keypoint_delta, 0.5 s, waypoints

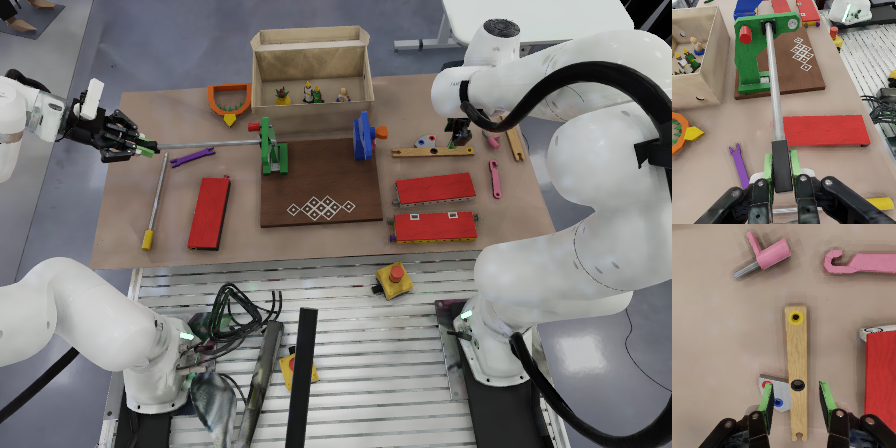R 300 868 671, -3 100 2, 6 2 -100, 51. L -446 763 562, 77 64 3, 4 0 -100, 17. Camera 939, -1 90 43, 100 1 0

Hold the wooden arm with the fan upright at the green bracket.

R500500502509502492506500501 L500500500500500517501500484
